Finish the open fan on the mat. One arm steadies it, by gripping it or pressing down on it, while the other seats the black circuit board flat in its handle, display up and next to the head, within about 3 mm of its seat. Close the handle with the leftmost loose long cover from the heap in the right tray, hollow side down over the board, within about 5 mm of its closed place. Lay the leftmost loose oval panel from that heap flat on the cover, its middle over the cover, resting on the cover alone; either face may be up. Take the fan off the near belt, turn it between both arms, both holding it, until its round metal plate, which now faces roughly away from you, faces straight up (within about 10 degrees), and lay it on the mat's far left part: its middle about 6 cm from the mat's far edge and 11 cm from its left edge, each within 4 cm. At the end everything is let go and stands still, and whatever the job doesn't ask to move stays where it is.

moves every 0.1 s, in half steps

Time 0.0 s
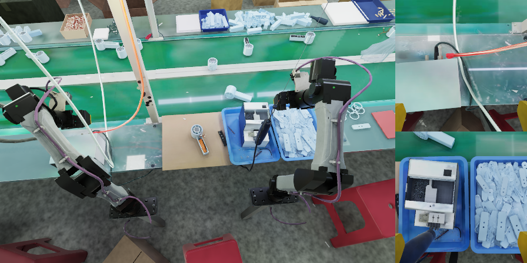C560 R584661375495586550599498512093 L379666353498589545599497510093

R502504474502502502475 L508480479507496507478
R507506446503502505475 L515460460512492512478
R507506422505502507487 L522438441517488517488
R503490436511500506500 L519440448517490517500
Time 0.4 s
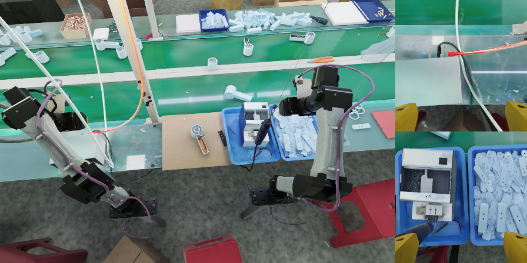C560 R586663368497587550600499508069 L380661348492587550599502513071

R482490436511496506474 L521442445517488517477
R466504436507492507474 L523452445516488515477
R462512427503494509487 L525448437517486517488
R467506442503496509500 L520458451514488513500
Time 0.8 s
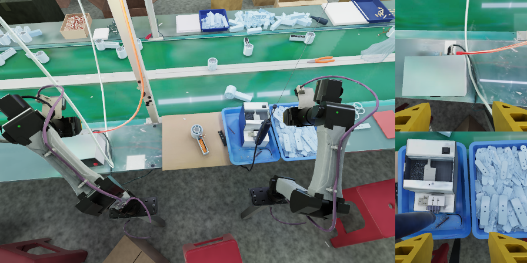C560 R584664359496584554600499509043 L384652340481581556598510519049

R458506438502494511490 L528454452516490515476
R448516433500494512490 L533456451518490515476
R441522419500494512494 L538452444519488517487
R435524418500490512500 L552446446521492522493
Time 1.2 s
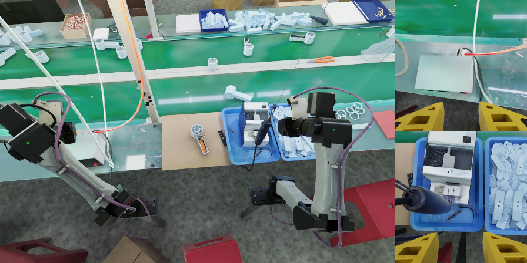C560 R575666350489583555599502517033 L388645332469573561595519526024

R438526425496490512500 L563446454523496522493
R440534433492492511500 L566452458521500520500
R463526453493500507500 L547468471514500513500
R466530464493502507500 L550476482512508510500
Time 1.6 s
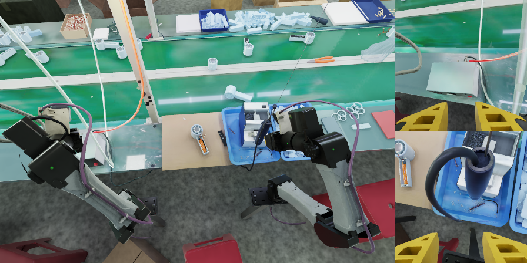C560 R564669340477582552595507530033 L397637325460561568591528529019

R463530467495502505500 L561478488511514510500
R445534464497494508500 L573476488512520510500
R461522479499502508500 L561480486511514508500
R463520494503510509500 L547486486507512505500
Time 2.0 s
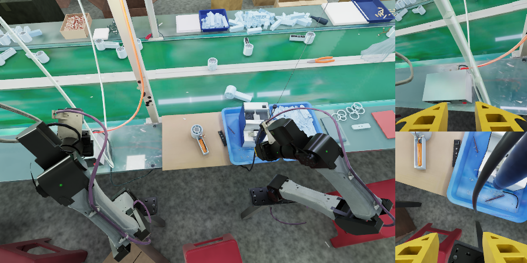C560 R555675333472585544591509542033 L407634324465556575593532519019

R453522500507510509500 L537494494504514501500
R434532495507500509500 L539494498502518500500
R449524504507506509500 L531494495504512501500
R450528520509512508500 L534496493504514501500
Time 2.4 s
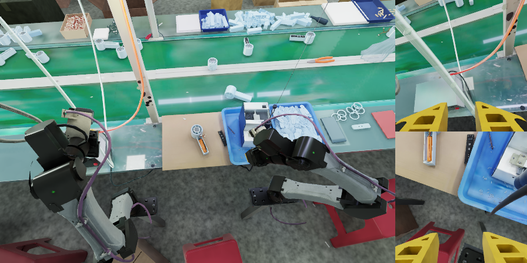C560 R547682331469585543589509545033 L414634326477556580595532505019

R444534529511512506500 L532500489502514498500
R434546529512508504500 L534504490502518498500
R445532527512506504500 L526506492500512498500
R449530536513508506500 L531512495499516496500
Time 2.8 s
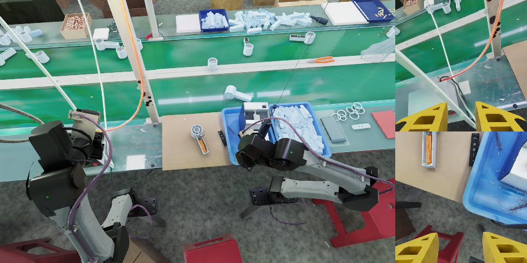C560 R540690333473586544589506544033 L419634326485556582595532496019

R452532547517508509500 L535518498497520495500
R448546554517508505500 L535522498495520495500
R458532548515506505500 L523516496497512495500
R460528556517504505500 L526516502495514495500
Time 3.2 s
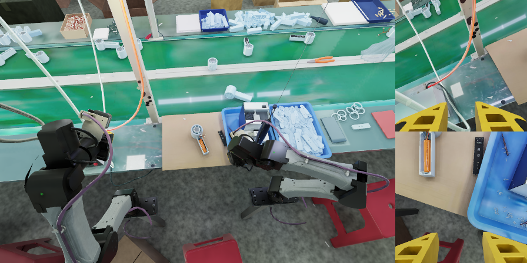C560 R533699338475584547591504542033 L426637327499559581594529480019

R463534563517502505500 L527522509493516495500
R464544569520502503500 L534530516490522496500
R468532556518500503500 L526524515492516497500
R468530557517500505500 L534524524490520496500
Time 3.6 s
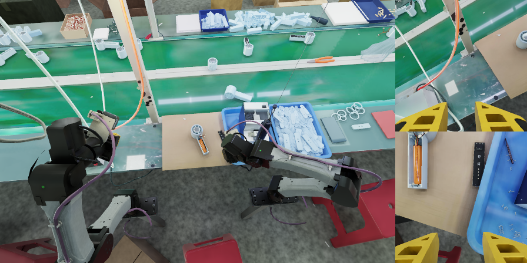C560 R529708345476583550591501541033 L430642328507564577591527469019

R469532566519500505500 L543526536490522496500
R471544574520500503500 L549534545487524496500
R476534559518498503500 L533526542492516497500
R477506541515498507500 L535526546494514497500
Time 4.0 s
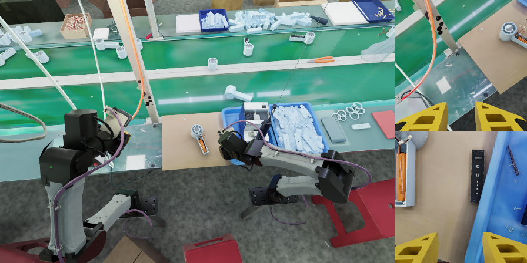C560 R528717352478582553592498540033 L436648332516571569587523456019

R479486527513498508500 L544528550494516497500
R486484520511500506500 L558534554492522497500
R493490515508500503500 L543524548494514497500
R496492513506500501500 L540526549494512497500
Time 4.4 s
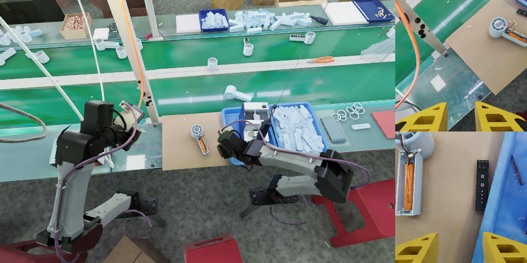C560 R525716354475579556591500541033 L442654339522576561582520446019

R498494512 L547526548497516495500
R500494510 L558536552492520497500
R501494506 L548524539497516495500
R501494504 L552526541497516495500
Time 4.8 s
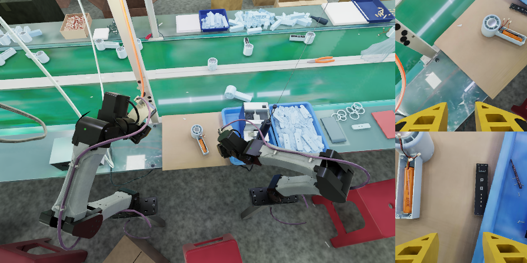C560 R525716355475578557591499542033 L449662346525581553577516438019

R499496504 L554528542497516495500
R500496502 L565538549492520497500
L550532539494516497500
L550532539494516497500
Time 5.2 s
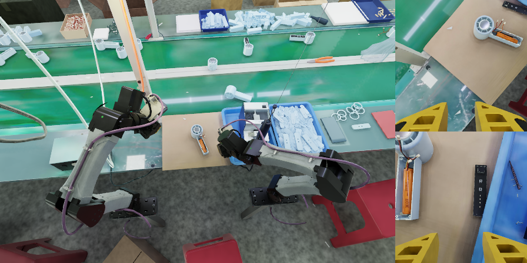C560 R525715355475578557591499541033 L456668352528584547573513433019

L555532538497518495500
L565542545494522497500
L553534535496518497500
L553534535496518497500
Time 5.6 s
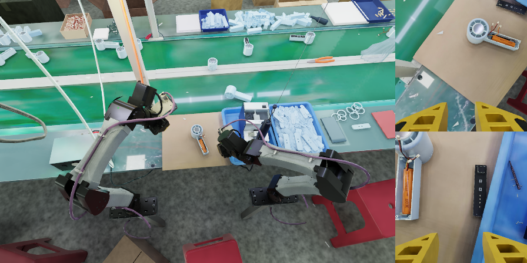C560 R525715355475578557591499541033 L463675359530587540568510427019

L557534536496518497500
L568544544494520497500
L555532534496518497500
L555524536499518496500
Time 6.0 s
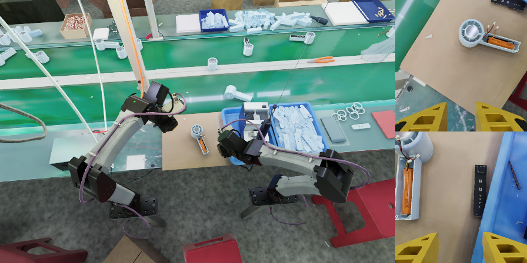C560 R525715355475578557591499541033 L470684363530590532563506422019

L560520539501518494500
L572528545499520494500
L559520536501518494500
L559520534501518494500
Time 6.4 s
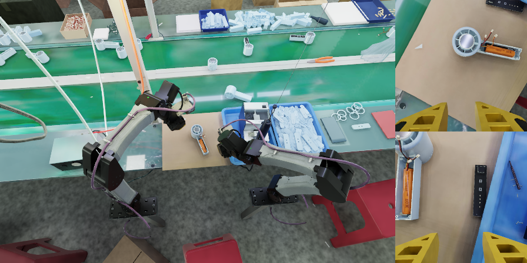C560 R525715355475578557591499541033 L477692368531591526558504418019

L563518537501518492500
L574528543501520492500
L559524532501516494500
L560526528499516494500
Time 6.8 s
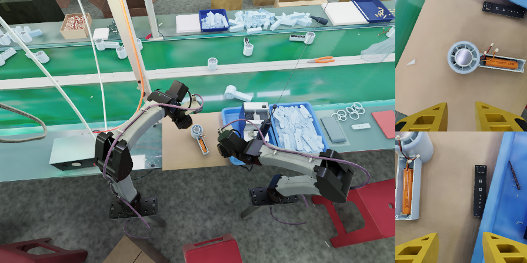C560 R525715355475578557591499541033 L484698373532592522553502415019

L566522531501518494500
L579530540501520494500
L562526527499518494500
L561532520499516496500
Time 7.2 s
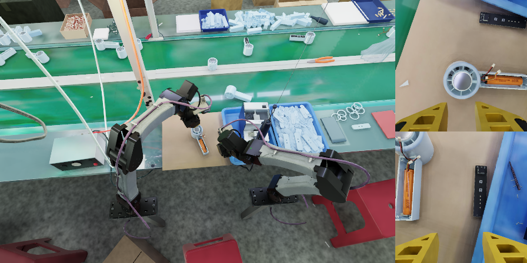C560 R525715355475578557591499541033 L492705378533593518547501412019

L565530521499516494500
L579536527499518494500
L564530519499516494500
L563534513499516496500
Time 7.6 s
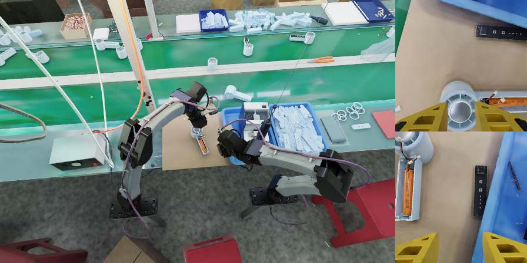C560 R525715355475578557591499541033 L501712381533593515542499409019

L567534511498516498500
L579536515501518496500
L566534507498516498500
L555532499498514500500
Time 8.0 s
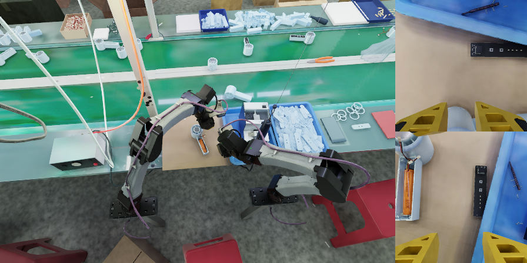C560 R525715355475578557591499541033 L510718382534593513536499407019

L549522500500510498500
L547518500500510498500
L541520497500508498500
L535518500500508500500
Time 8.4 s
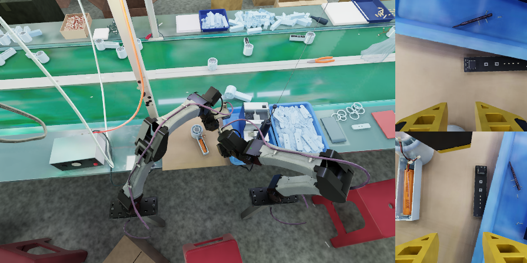C560 R525715355475578557591499541033 L516721382534593511533499406019

L528516501500506500500
L528512503
L524514500
L524514500500504500500
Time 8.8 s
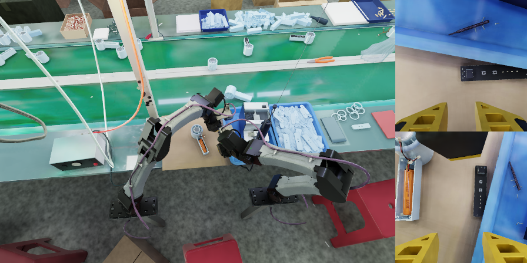C560 R525715355475578557591499541033 L518723382535593511531500405019

L524516500
L520512501
L514508502
L512504504
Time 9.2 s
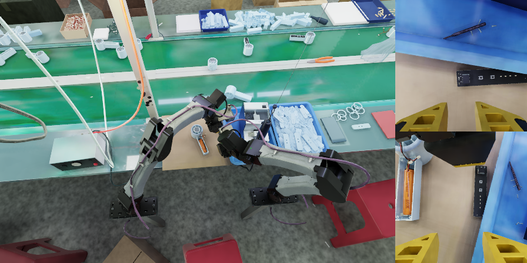C560 R525715355475578557591499541033 L520724381534593510530499405019

L509504506
L509504506
L509504506
L510504504
L506504501
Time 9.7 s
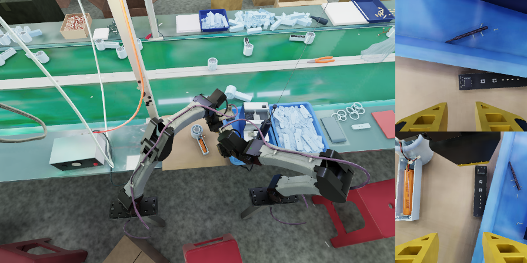C560 R525715355475578557591499541033 L521724382535593511530500405019

hold
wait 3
L505516497500502502500
L509532495
L513548492
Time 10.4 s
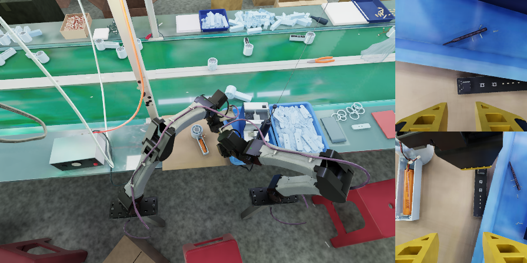C560 R525715355475578557591499541033 L522726382535593511529500404019

L513552492
L506546491
L497544491
L493542493
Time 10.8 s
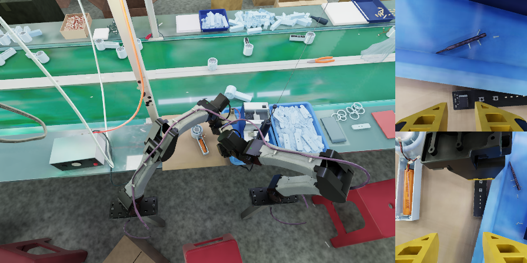C560 R525715355475578557591499541033 L525731382536593512528501404019

L491538494
L491538492
L489534490
L489532490
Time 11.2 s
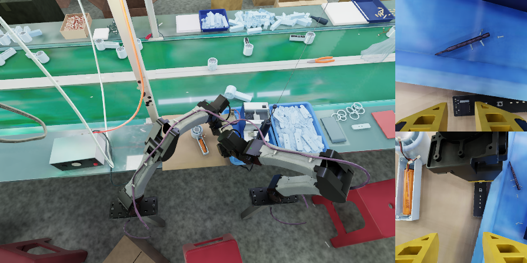C560 R525715355475578557591499541033 L525733382536593512528501404019

L489528490
L489524490
L488524490495500503500
L488524490495500503500
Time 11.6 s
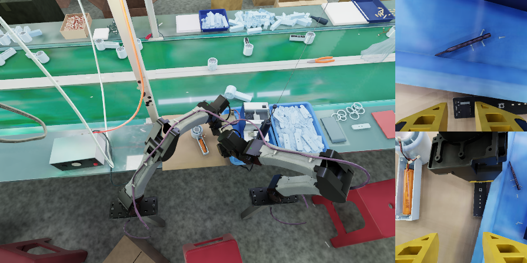C560 R525715355475578557591499541033 L525734382536593512528502404019

L488522488495500503500
L489516490
L494506497498500502487
L496502497498500500487
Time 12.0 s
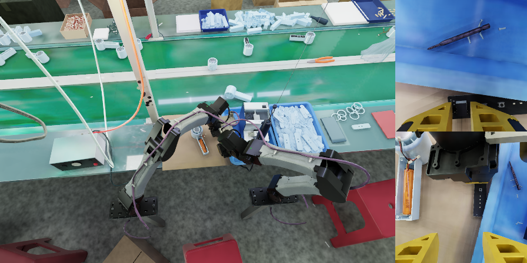C560 R525715355475578557591499541033 L524736381535593511528501404010

L496502497498500502495
L496502497
L496502497
L496502497
L496498497
L495494495
L490492496
L485490495
L487490494
L487492494
L487490494
L487492494
L487490494
L487490494
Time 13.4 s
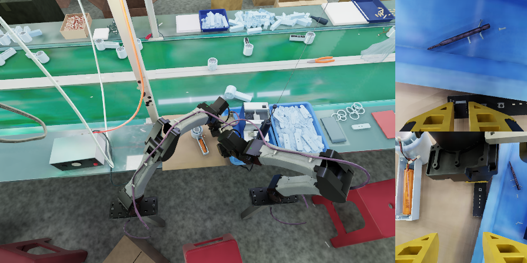C560 R525715355475578557591499541033 L524736381535593511528501404008

L488490496
L488490496
L490490498
L492490499
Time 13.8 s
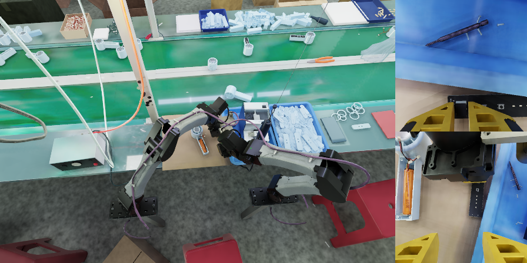C560 R525715355475578557591499541033 L523736381535593510528500404007

L494492499
L496492499
L498492502
L502492502
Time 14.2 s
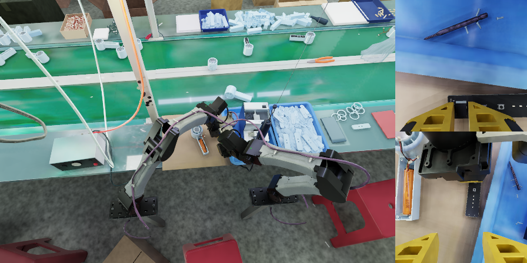C560 R525715355475578557591499541033 L522736380534594509528499404007

L504492503
L505492505
L505492505
L505492505
L505492505
L505492505
L500492526503496496500
L494490548503496496500
L489490567503494496500
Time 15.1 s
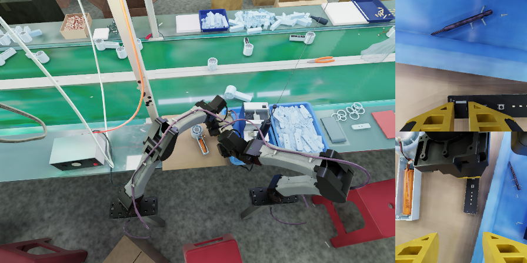C560 R525715355475578557591499541033 L521733383534593510529500404008

L489496579503494496500
L484526568498496502500
L481552554491498507500
L477560541489498506500
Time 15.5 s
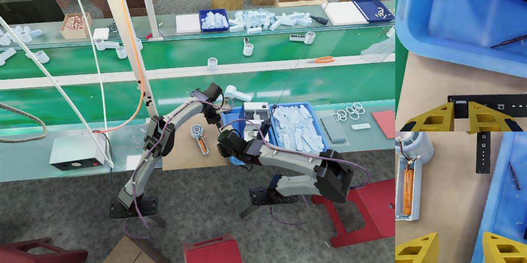C560 R525715355475578557591499541033 L518727395536592516534503406008

L475554538489498504500
L470548533491498503500
L470544532492498501500
L470546523492500501500
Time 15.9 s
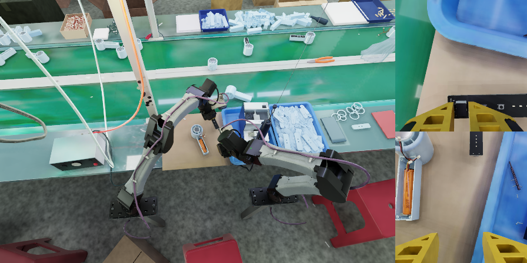C560 R525715355475578557591499541033 L512729402534593516537503407008

L472548520492500501500
L479550515494500501500
L486552512494500499500
L497556506494502499500
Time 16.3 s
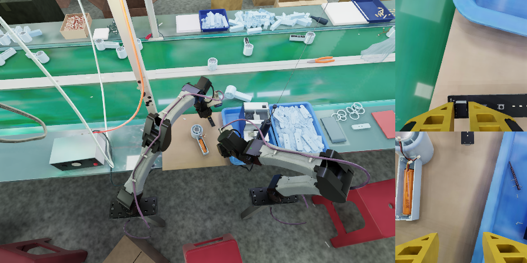C560 R525715355475578557591499541033 L507729405533593516539502408008

L502560502494504499500
L508554501494504499500
L510552504496504497500
L512550504
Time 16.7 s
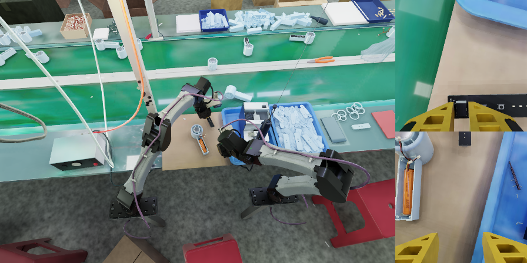C560 R525715355475578557591499541033 L506730405532593515539502408008

L512550504
L511548506496502497511
L511548506496502497511
L509544506496502497508
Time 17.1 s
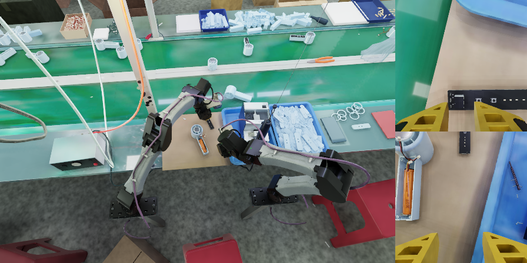C560 R525715355475578557591499541033 L506732405533593514538501408017

L508532503
L505510505
L503502505
L502498500
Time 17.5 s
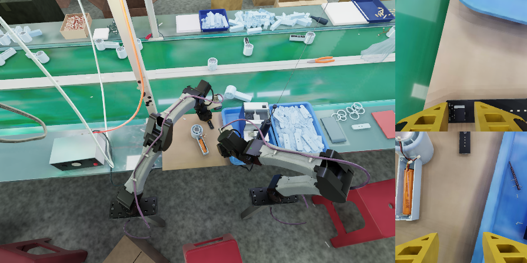C560 R525715355475578557591499541033 L507736405534593514538500407018

L500492500
L498488500
L500482500
L497456495501500494500
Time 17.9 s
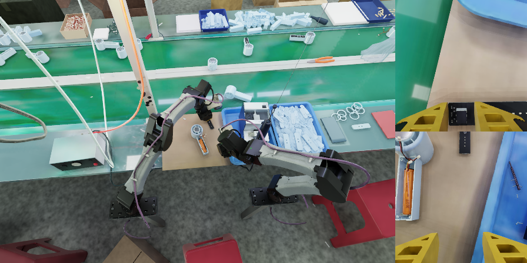C560 R525715355475578557591499541033 L508736406535593514537500407018

L494432489504500487500
L484410475500494474500
L475382467500488462500
L477366470502482452500
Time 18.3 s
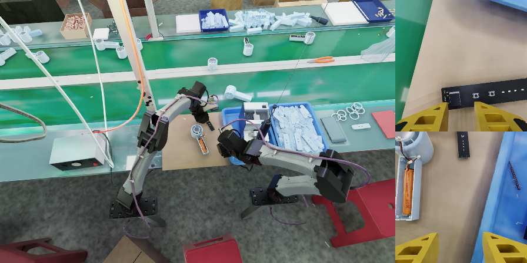C560 R525715355475578557591499541033 L503733400542590509539491408018

L482358475505478444500
L482374464506478440495
L480398452506480438495
L491418468506486452500
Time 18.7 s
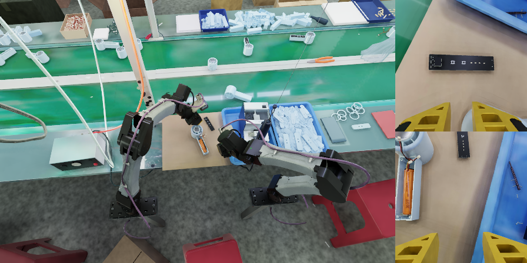C560 R525715355475578557591499541033 L496724391560579512546478414014

R489504529500502498500 L496426477509488457494
R481506556500504498500 L496430477511488457494
R470510580499506496500 L483438457509488459500
R461516587 L477432456509486457494
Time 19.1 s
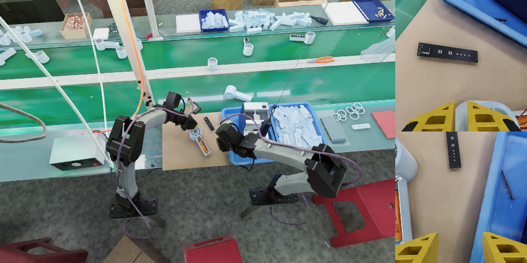C560 R524716363480579558593496536033 L493722385571568516547470417003

R455514588 L477434456509486457494
R453512587502496502500 L477438456507488457500
R451512589503496505500 L490440474508492467500
R451516589503496505500 L501440494510496475500
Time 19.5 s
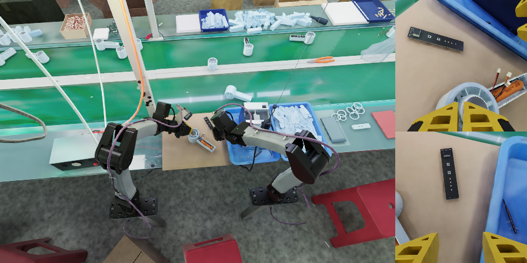C560 R519717377482580558594496534033 L488721377580557520547462421000

R457518584504496503500 L511438506513498484500
R465516563502494502500 L508446503512498488500
R469522550501492504500 L504452499510498491500
R473528542501492504500 L502454498509498493500
